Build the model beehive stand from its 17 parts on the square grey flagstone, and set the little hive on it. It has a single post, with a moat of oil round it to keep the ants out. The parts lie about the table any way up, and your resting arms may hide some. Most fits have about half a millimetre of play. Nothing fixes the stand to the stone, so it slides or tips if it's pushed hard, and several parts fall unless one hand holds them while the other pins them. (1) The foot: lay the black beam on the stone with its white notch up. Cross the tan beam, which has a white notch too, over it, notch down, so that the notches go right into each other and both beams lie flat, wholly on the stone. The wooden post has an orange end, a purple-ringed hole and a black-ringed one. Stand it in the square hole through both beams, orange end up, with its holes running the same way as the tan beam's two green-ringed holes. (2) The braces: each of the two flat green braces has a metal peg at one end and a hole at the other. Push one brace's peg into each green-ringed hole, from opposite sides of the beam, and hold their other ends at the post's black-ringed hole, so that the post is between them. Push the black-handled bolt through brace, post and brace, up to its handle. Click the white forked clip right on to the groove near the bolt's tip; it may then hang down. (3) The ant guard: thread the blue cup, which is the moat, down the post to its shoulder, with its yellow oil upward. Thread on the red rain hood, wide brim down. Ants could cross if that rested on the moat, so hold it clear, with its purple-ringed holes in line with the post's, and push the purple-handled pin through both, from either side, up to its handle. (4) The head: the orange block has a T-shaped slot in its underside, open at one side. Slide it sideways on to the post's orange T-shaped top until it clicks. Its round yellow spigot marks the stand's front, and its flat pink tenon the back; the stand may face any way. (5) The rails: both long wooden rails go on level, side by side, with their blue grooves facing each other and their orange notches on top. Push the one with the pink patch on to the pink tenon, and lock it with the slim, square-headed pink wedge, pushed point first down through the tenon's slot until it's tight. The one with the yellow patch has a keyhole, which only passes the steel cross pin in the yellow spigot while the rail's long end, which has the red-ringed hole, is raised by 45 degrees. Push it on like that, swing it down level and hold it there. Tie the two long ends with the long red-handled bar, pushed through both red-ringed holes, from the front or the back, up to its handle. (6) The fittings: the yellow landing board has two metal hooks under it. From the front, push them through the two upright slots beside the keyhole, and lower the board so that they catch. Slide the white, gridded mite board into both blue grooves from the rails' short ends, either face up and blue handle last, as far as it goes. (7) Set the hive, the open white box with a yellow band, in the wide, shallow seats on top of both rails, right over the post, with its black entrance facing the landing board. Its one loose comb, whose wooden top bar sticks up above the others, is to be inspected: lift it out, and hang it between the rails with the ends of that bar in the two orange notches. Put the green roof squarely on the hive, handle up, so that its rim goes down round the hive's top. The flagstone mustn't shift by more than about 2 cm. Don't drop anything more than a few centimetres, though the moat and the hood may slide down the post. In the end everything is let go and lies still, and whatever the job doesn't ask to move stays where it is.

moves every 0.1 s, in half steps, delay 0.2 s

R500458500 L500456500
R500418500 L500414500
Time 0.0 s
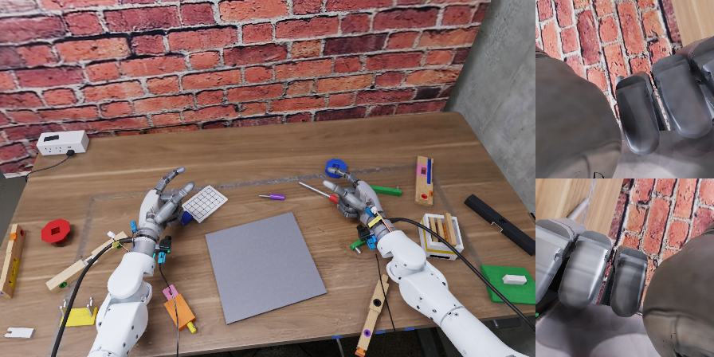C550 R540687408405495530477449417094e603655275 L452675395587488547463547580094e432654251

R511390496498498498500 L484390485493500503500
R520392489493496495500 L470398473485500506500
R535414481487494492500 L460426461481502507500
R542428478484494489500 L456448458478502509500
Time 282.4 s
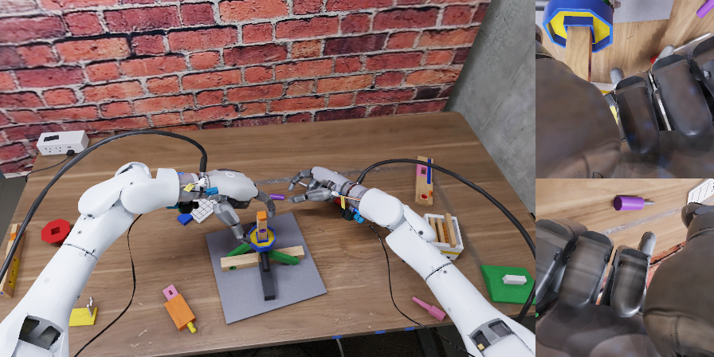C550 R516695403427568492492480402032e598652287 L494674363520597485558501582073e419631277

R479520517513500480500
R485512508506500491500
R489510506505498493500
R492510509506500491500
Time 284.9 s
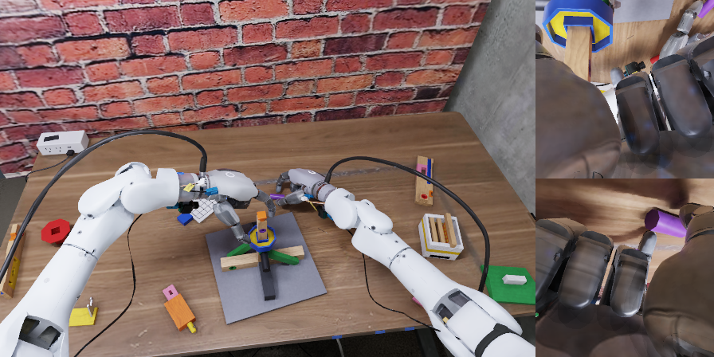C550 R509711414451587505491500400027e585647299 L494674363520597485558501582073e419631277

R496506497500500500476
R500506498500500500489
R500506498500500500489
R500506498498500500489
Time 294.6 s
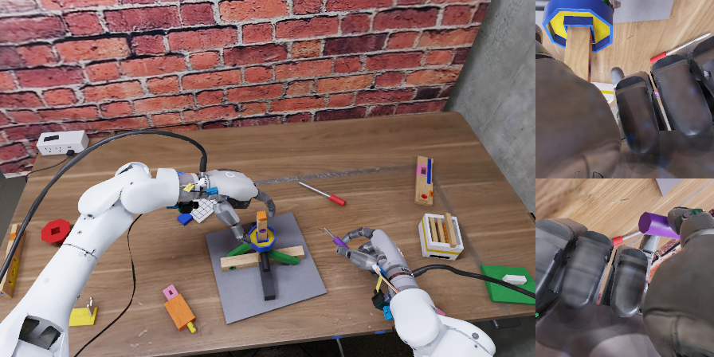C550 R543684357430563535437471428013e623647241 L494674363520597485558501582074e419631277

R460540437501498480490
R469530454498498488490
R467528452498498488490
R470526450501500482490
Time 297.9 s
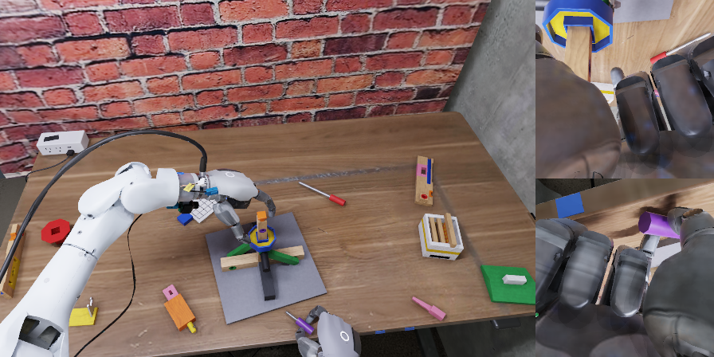C550 R523711321465586536432503427013e595658222 L494674363520597485558501582074e419631277

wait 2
R500502498498498500519
R500502500498498500519
R500502500500500500515
hold
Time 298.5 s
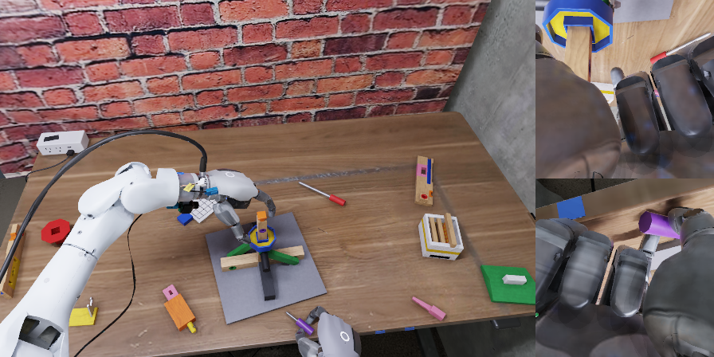C550 R523711321465587536432503427019e595658222 L494674363520597485558501582074e419631277

hold
hold
hold
R506484491
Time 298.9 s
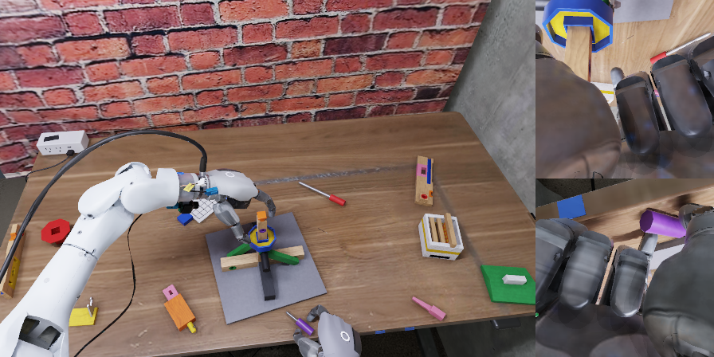C550 R523711321465587536432503427028e595657222 L494674363520597485558501582074e419631277

R513468484
R510472489e515494496 Le498500498
R510470489
R507478493e512496502 Le498500498
R502486498e509500508 Le500502498
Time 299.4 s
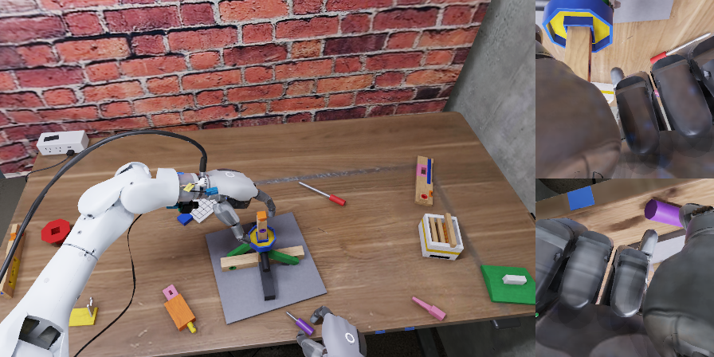C550 R525707319465587536432503427028e597657221 L494674363520597485558501582074e419631277

R500496500e508504515 Le500502498
R501492504e509504520 Le500502498
R508474499
R506474499
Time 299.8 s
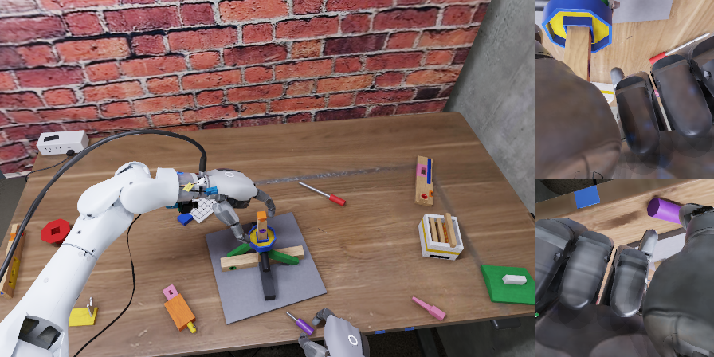C550 R526706318465587535432502427028e599656222 L493674363520597485558501582074e419631277

R502484502
R500496502
R502496502
R502496502
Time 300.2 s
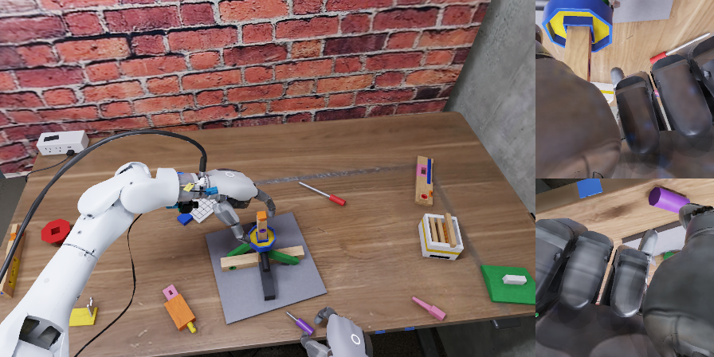C550 R526703317465587535432503427028e600656223 L494674363520597485558501582074e419631276

R502496502
R502496502
R502496502
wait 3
L470498497500486500512
L440498496500472500512
L438500494500474500507
L441500490500476500500
L436498494500472498500
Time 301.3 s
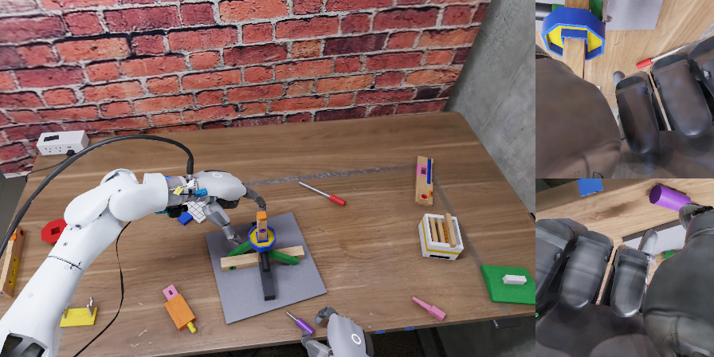C550 R527703317465587536432503427028e601656223 L487674363521597487548501588084e415632270

L432500495500472500500
L434502493500474500500
L432500493500472500500
L430502495500474500500
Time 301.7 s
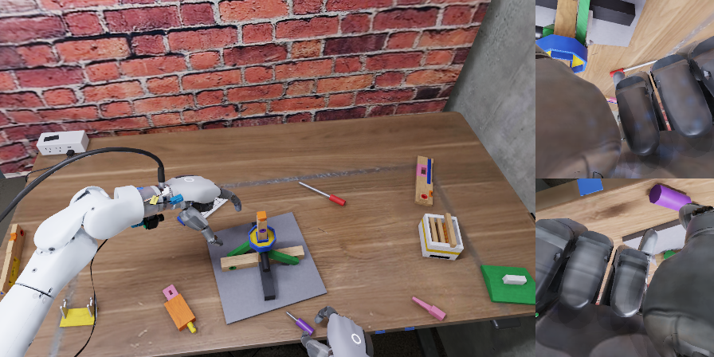C550 R527703317465587536432503427028e601656223 L474674363524597491531501595085e408631258

L432502495500474500500
L428502496500472500500
L430502497500474502500
L432504497500474502500
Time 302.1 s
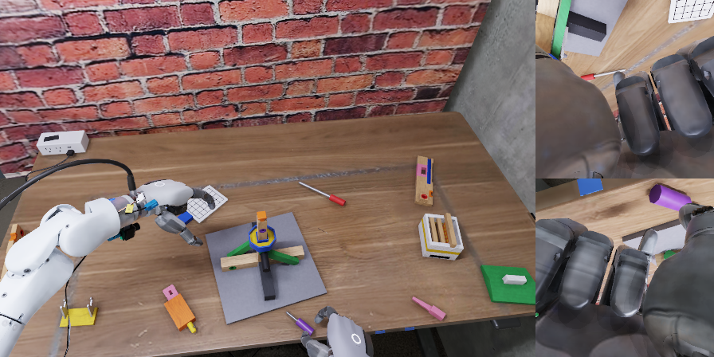C550 R527703317465587536432503427028e601656223 L461674363526597496513500599085e403628247

L429502499500472500500
L432504497498472500500
L431506499498472500500
L431504501500472500500
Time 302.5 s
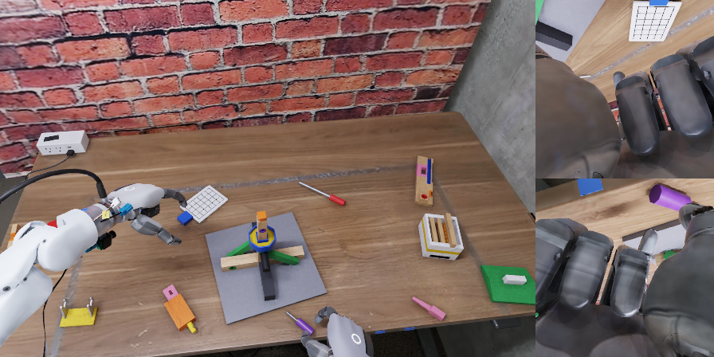C550 R527703317465587536432503427028e601656223 L446674363526597501493501600085e401624239

L433504501500474502500
L435504502500474502500
L433504503500472500500
L437504502500474500500
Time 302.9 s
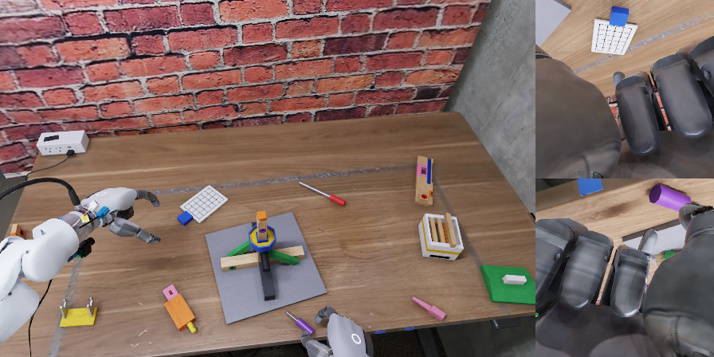C550 R527703317465587536432503427028e601656223 L433675364525597506474501597085e399622233

L437506502500474500500
L434508506502472500500
L440508507502474500500
L440510507500474500500
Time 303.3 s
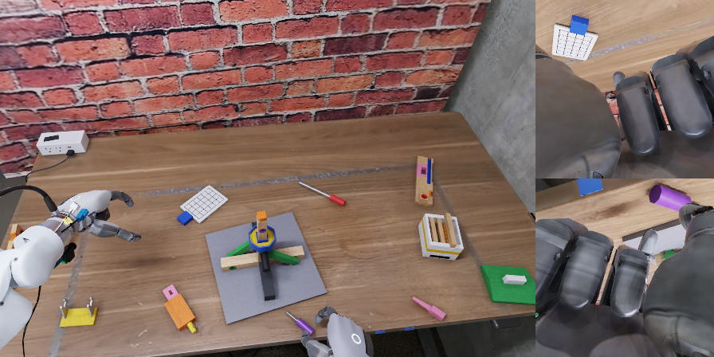C550 R527703317465587536432503427028e601656223 L419676365523597510456501590085e400622230

L434508508500470500500
L440508509500474500500
L442508511502474500500
L435512512502470500500
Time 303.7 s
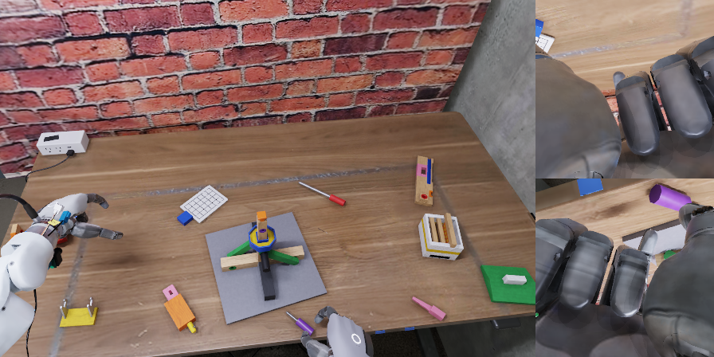C550 R527703317465587536432503427028e601656223 L406679366520597514440501580085e401625229

L442516509500474500500
L443518511500474500500
L435518512502470500500
L443518511500474498500
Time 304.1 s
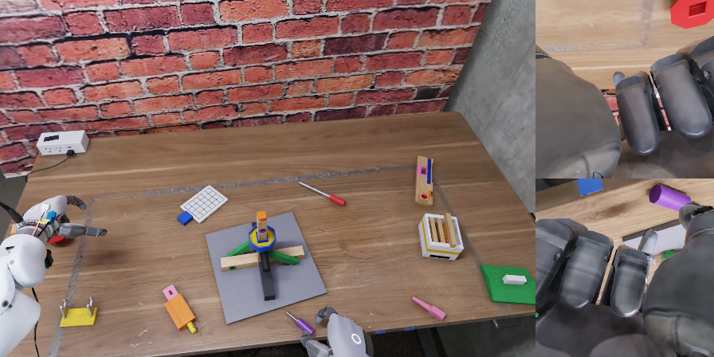C550 R527703317465587536432503427028e601656223 L394681367517597518426500567085e402628231

L445522511500474498500
L437524514502472500500
L443524511500474500500
L450524510500476500500
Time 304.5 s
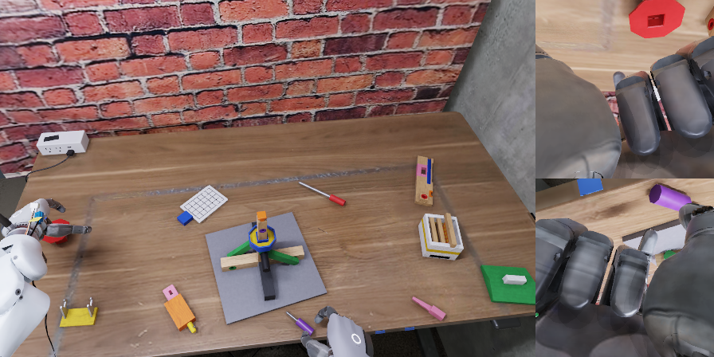C550 R527703317465587536432503427028e601656223 L381685369513597521414500552085e405632236

L455522513502478500500
L462522510500482500500
L470518507500486500500
L477510506500490500500
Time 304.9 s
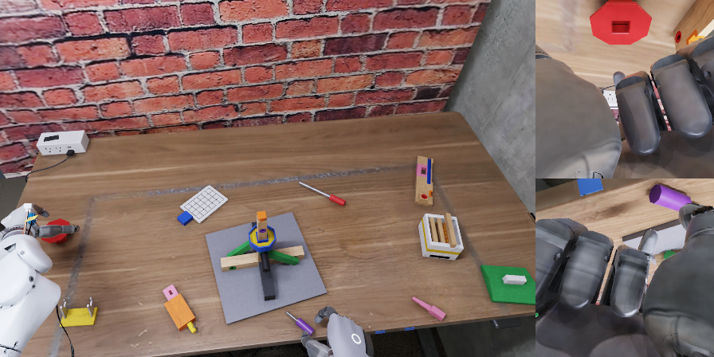C550 R527703317465587536432503427028e601656223 L371691371510597523407500537085e408636241

L483510505500490500500
L485510506500492500500
L489510504500494500500
L487508504500494500500
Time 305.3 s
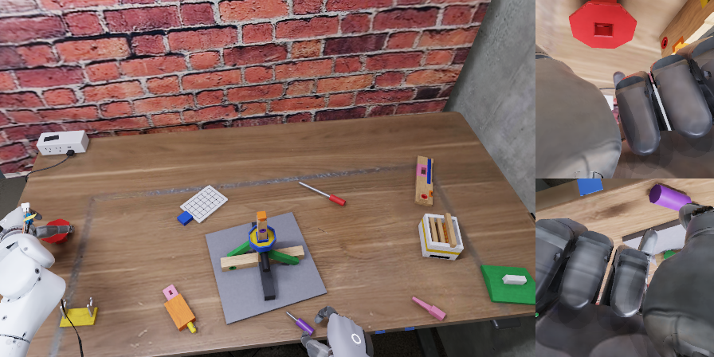C550 R527703317465587536432503427028e601656223 L367693372508597524405501530085e410638245

L487508504502494502500
L487508504502494502500
L492510501500494500500
L496504501
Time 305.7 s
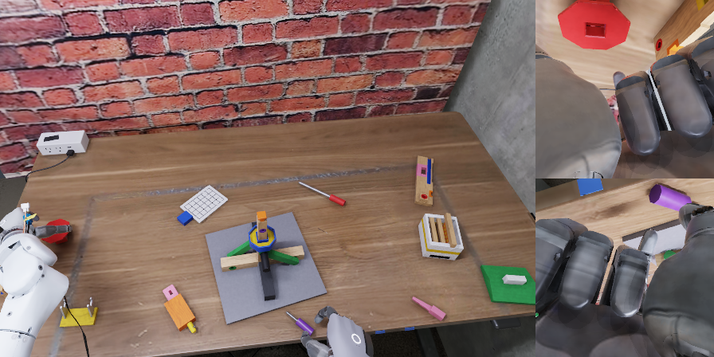C550 R527703317465587536432503427028e601656223 L364695372507597525404500526085e411639247

hold
hold
hold
hold
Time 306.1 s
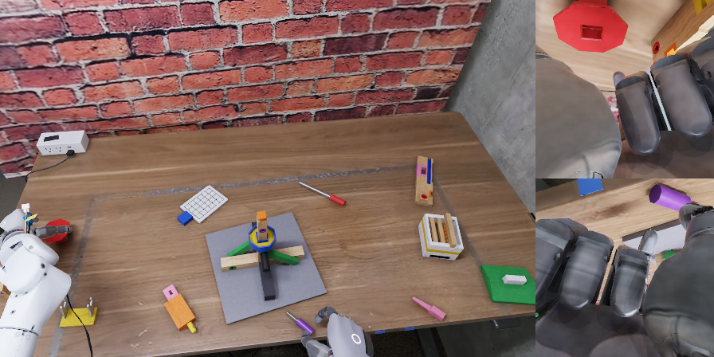C550 R527703317465587536432503427028e601656223 L364696372506597525403500524085e412639248

L489514502500508500500
L483526505500514500500
L476530500498514500500
L480520499498508500500
L488514502
L497514504500504500500
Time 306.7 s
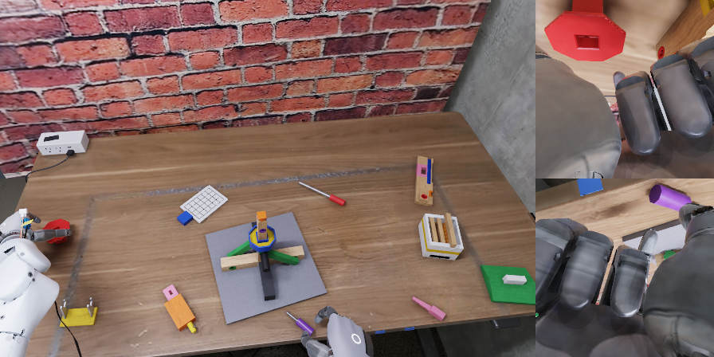C550 R527703317465587536432503427028e601656223 L361701373509597524405501532085e411639248

L501516504
L502514502
L501512504500500500492
L501512506500500500492
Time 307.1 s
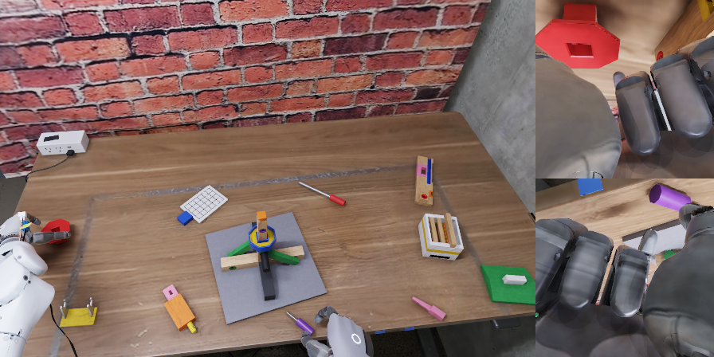C550 R527703317465587536432503427028e601656223 L360703374509597523406501534085e411638250

L503514507
L503508505500502500460
L502502502500502500460
L500498500502500500460
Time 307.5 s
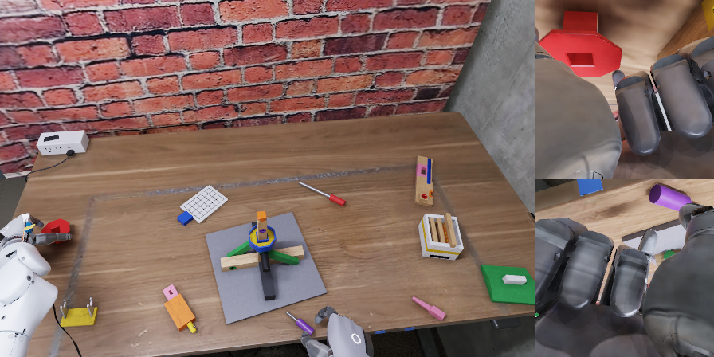C550 R527703317465587536432503427028e601656223 L360706374509597523406501534073e412639251

L500498500500500500460
L500498500500500500460
hold
hold
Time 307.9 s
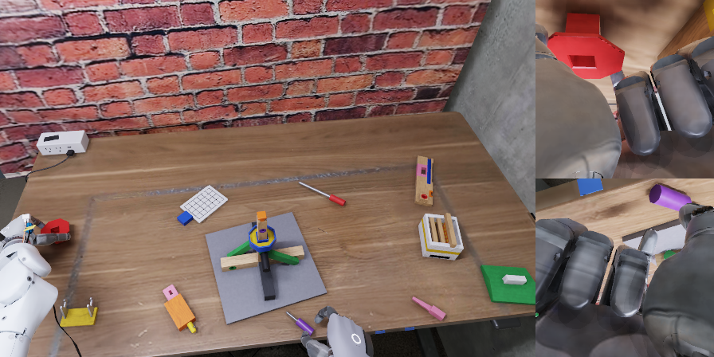C550 R527703317465587536432503427028e601656223 L360706374509597523406500534067e412639250

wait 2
R493486503506490503514 L514472498503504496490
R489472506514482504514 L525444494505508495490
R489470508514480504508 L521436493505508497490
R489472506513480506500 L535450485507512493490
R487470508513480506500e546474505 L556464481510518489490
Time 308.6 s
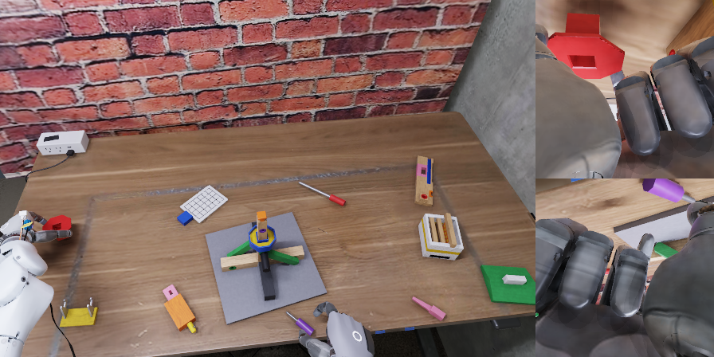C550 R525700318461584537438506422040e607654225 L364700374512596525407502537067e410638247

R491470507513480506500e542474505 L561470475510520487490
R487470506513480506500 L559472475510518487490
R486466510514480504500 L559468475510518487490
R482460511514480504500 L561468475512518488490
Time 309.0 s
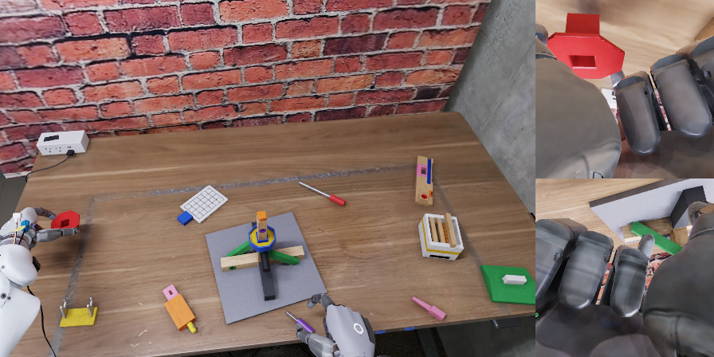C550 R522694320452578539450511414041e616649228 L375692371523593529413507548067e408637237

R477454515515480507500 L560468477512516486490
R471450518515480507500 L560470477512514486490
R470448520515480507500 L562470478513516484490
R468444521515480507500 L565470476513514484490
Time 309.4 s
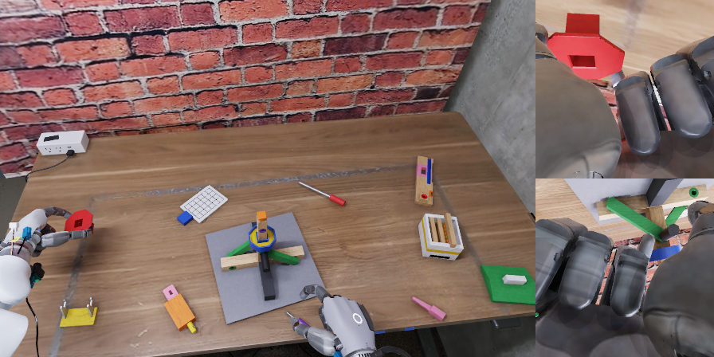C550 R518686322443573539462518410041e623645233 L387686367535588533420510559067e408636227

R466444521515480507500 L561470475513512484490
R462444522515480507500 L564468478515512484490
R460446524515480505500 L562468478515512484490e510504465
R457446526515480505500 L564468478515512482490e512504465
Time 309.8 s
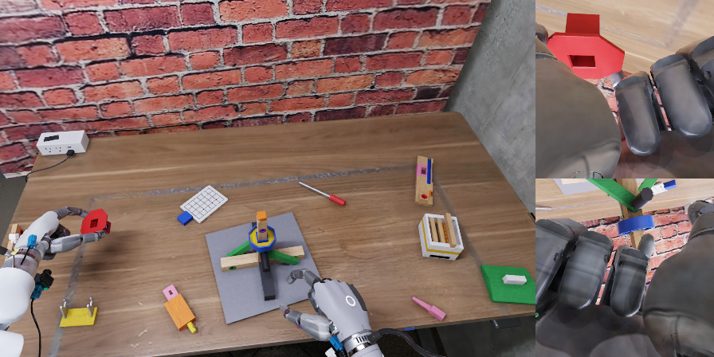C550 R512675325435566537474526407041e627643241 L400680363548580537427513567067e410638220

R457446526515480507500 L562470478515510482490
R457452526515480507500 L562470478515508482490
R455458527515480505500 L562468478515508482490
R453460529515480505500 L562466480515508482490
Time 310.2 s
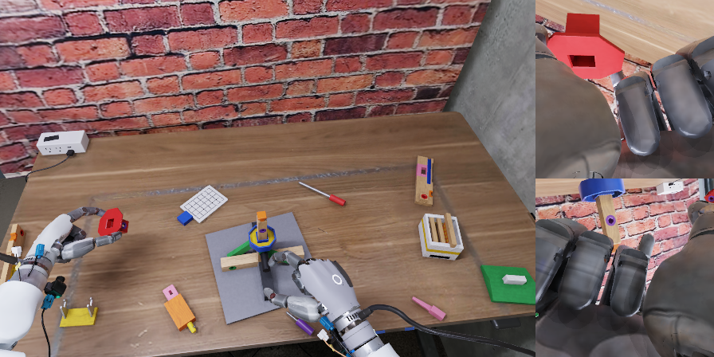C550 R503665329427560534486535407041e628642249 L413673359560569540434514574067e413640214

R452462531515480505500 L562468480515508482490
R450464532515480507500 L564468480517506481490
R450466532515480507500 L564468480517506481490
R450470534515480505500 L568470479515504480490
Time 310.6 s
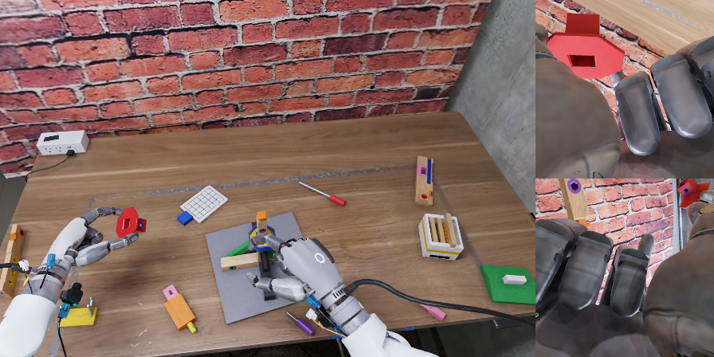C550 R493657334421554528498544410041e626644258 L426667355570556543440514579067e418643209

R452472537515480505500 L568468479515504480490
R451474539515482505500 L570468479515504480490
R456474544514482504500 L568470479515502480490
R460472546513480506500 L568470479516502478490
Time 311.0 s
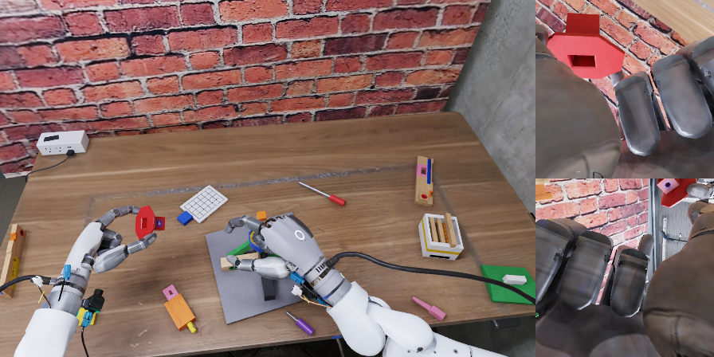C550 R483651340415548522508553416041e620646269 L438660352578541547444512582067e425647204

R466472547514482504500 L564472480515502480490
R478482535510488502500 L543482487510502487490
R489494518504496501500 L534484489508502489490
R497502506 L532484489508500489490
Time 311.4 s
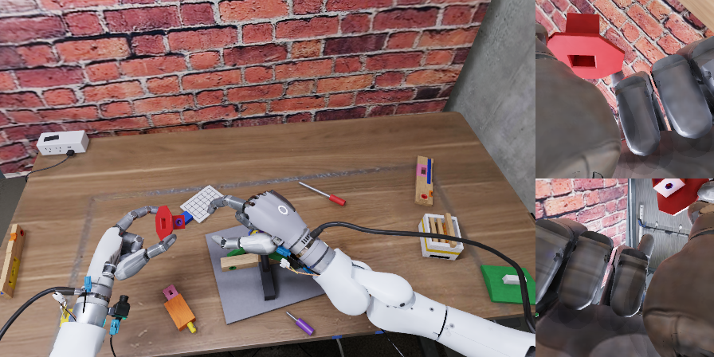C550 R476645347411543515517561422041e614647280 L450655348583526549447511584067e432650201

R498502498 L534484489508500489490
L528488490505500493490
L521488493505500495490
L517488495505500495490
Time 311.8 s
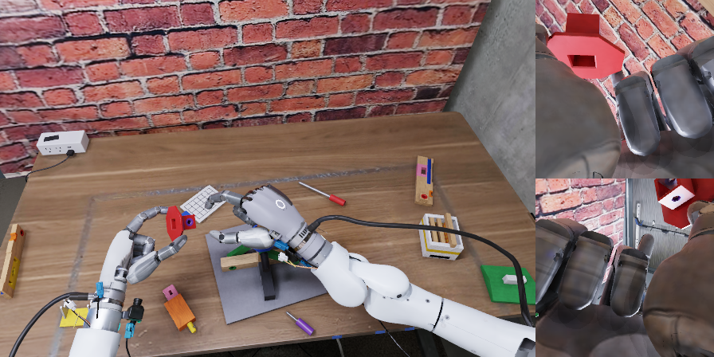C550 R475645349411543514518562423041e612646282 L456652346584519550447510584067e435651200

L515490494505500495490
L515492494503500494490
L515492494503500494490
L515492496
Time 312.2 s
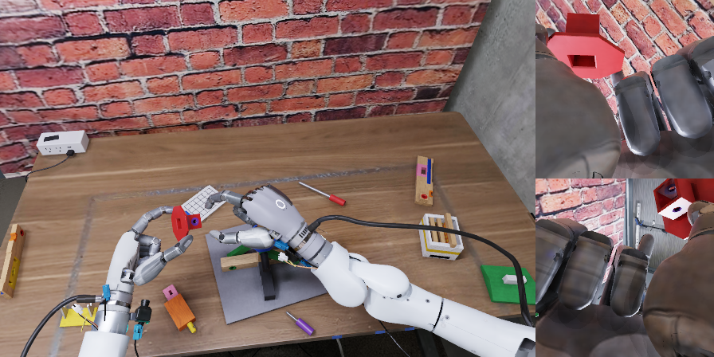C550 R475645349411543514517562423041e612646282 L459650345585514551448510585067e438652199

L509494497
L504496499
hold
hold
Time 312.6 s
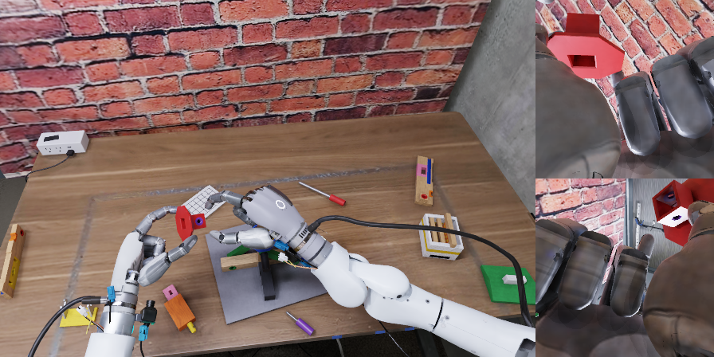C550 R475645349411543514517562423041e612647282 L461649345585512551448510585067e439653199

R487506504
R477512504
R475514506498500500500
R487508506
R489506506
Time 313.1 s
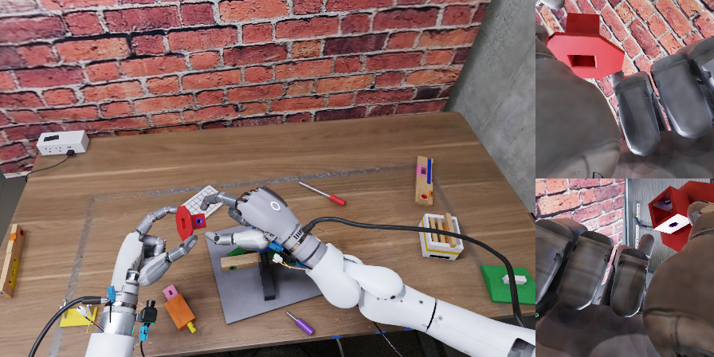C550 R472646349411543514517561423041e610648283 L461649345585512551448510585067e439653199

R489508506
R487508504
R491506505
R491504505
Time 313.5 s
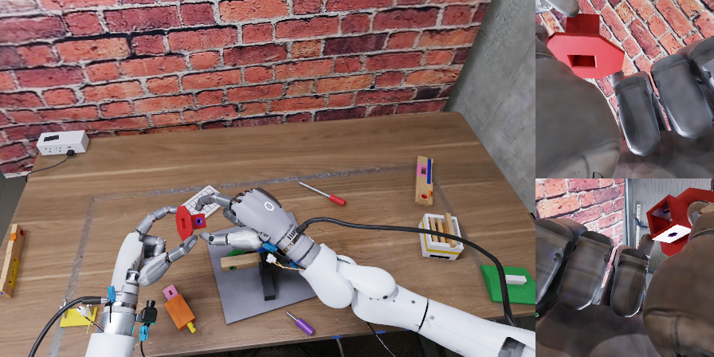C550 R470648349411543514517561422041e607649283 L461649345585512551448510585067e439653199

R489506506
R489506504
R493504503500500500460
R499500504500500500460
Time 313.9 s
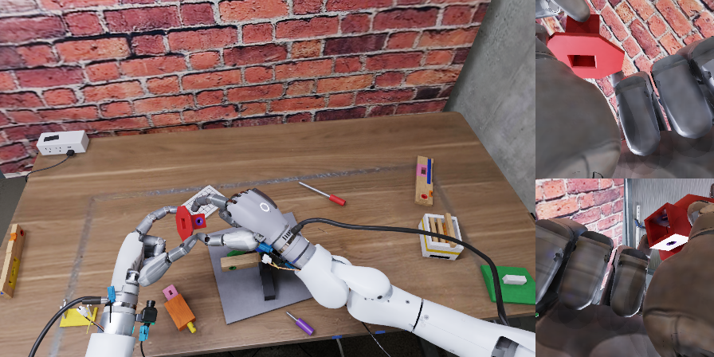C550 R468649349411543513517561422041e606650284 L461649345585512551448510585067e439653198

R500502502500500500477
R500502502500500500477
R500502502500500498477
hold
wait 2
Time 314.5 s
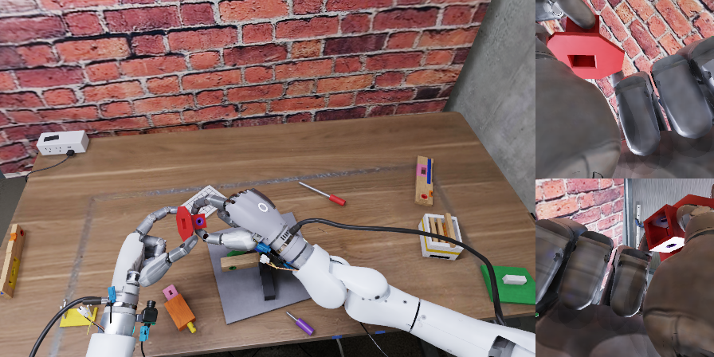C550 R467649350410542514517561422025e605650284 L461650345585512551448510585067e439653198

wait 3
L500500500502500500520
L500500500502500500520
L500500500500500500517
L500504500
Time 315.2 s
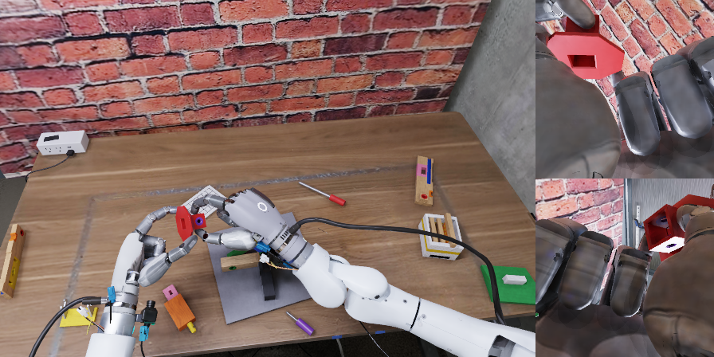C550 R467649350411543514517561422025e605650284 L461649345585512551448509585073e439653199

L500504500
L500504498
L500506498
L487502492
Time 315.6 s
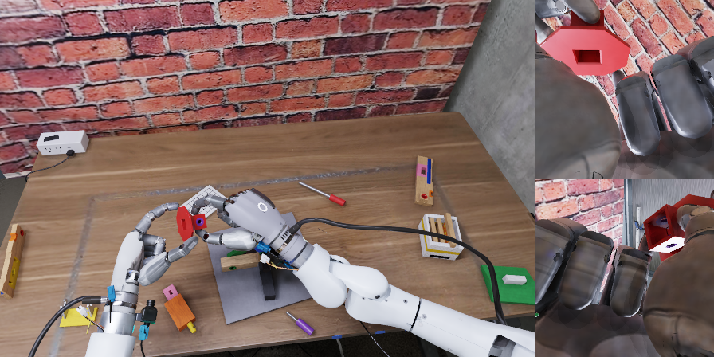C550 R467649350411543514518560422025e605650284 L461649345585512551448509585081e439653199

L476500486
L472500483
L484504489
L487506492
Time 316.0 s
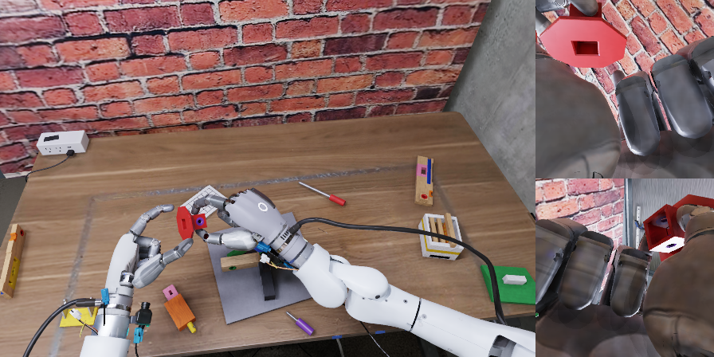C550 R467649350411543514517561422025e605650284 L459648343585511551448510585081e438652197

L487504490
L484504489
L485504490
L485504492
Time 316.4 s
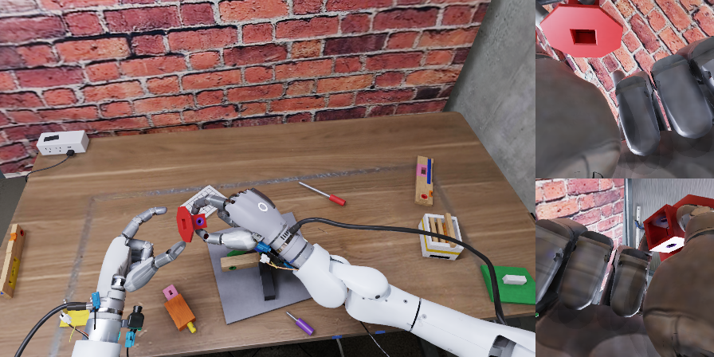C550 R467649350411543514517561422025e605650284 L456648341585511551448509585081e437651196

L487504492
L491506494
L495506495
L498506498
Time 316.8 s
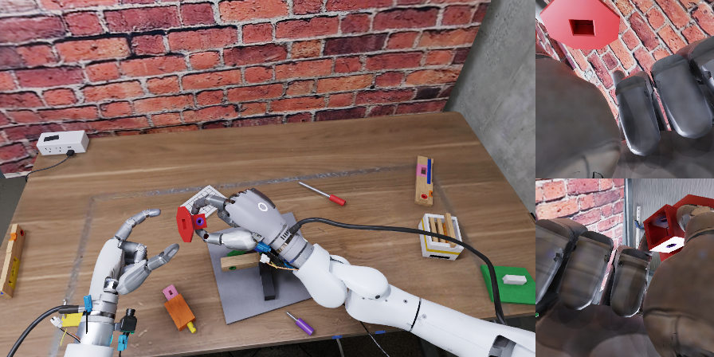C550 R467649350411543514517561422025e605650284 L453647340585512551448509585081e437650195

L500506498
L500504500
L500504500
L500506500
L500506498
L500506498
L500504500
L500504500
L500504500
L500504500
L500504498
L500504500
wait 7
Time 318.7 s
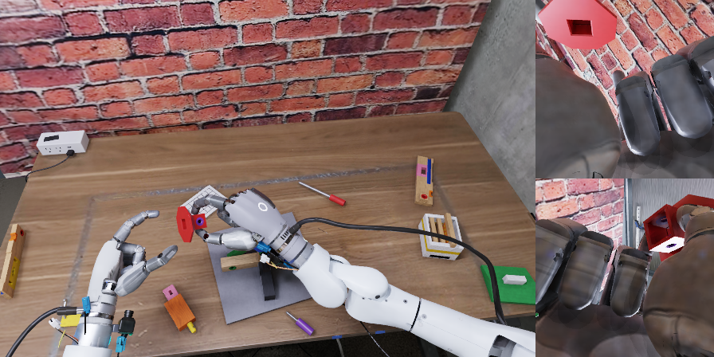C550 R467649350411543514517561422025e606650284 L453648340585512551448510585081e436649195

R524480502 L519508495500504510500
R546460501 L538516492499508520500
R556452503500502500490 L546516491498510522500
R559456501 L544516489500510524500
R565464500 L541518486502510525500
R564468502 L537516486500510522500
